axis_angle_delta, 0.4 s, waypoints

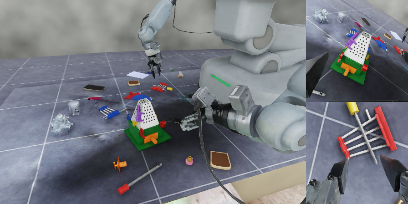R 203 -487 90, -23 10 -97, 91 38 -18, 49. L 395 262 276, 37 -89 -26, -79 -45 40, 101. Camera 642 747 584, -28 -83 -48, -95 31 0

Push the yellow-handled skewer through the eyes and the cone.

right position: -4.7 5.6 -3.5; rotation: 0.21 -0.36 0.91 22.9; gripper: 2.2
left position: 0.0 0.0 0.0
